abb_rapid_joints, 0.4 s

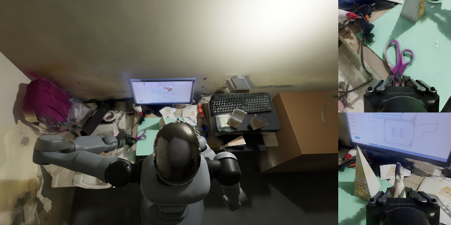R joints -85 72 7 118 9 -36 3, 436 -60 158, 78 34 -53, 40 -91 0, 28. L joints 143 15 -47 -114 -67 6 -3, 333 261 87, 36 -40 -85, -74 -68 0, 23. Camera -149 26 1406, 47 -2 -88, -4 -100 0
T_ROB_R: MoveAbsJ [-85.1,71.6,7.1,117.7,9.3,-35.6,3.0], vmax, fine, tool0;
T_ROB_R: g_MoveTo 27.9;
T_ROB_L: MoveAbsJ [142.8,14.5,-47.4,-113.7,-66.6,5.6,-2.9], vmax, fine, tool0;
T_ROB_L: g_MoveTo 22.7;

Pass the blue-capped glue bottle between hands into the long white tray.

T_ROB_R: MoveAbsJ [-84.7,70.9,8.1,123.0,14.9,-41.5,3.6], vmax, fine, tool0;
T_ROB_R: g_MoveTo 11.9;
T_ROB_L: MoveAbsJ [128.1,-2.3,-45.9,-119.3,-55.8,21.6,7.1], vmax, fine, tool0;
T_ROB_L: g_MoveTo 3.0;
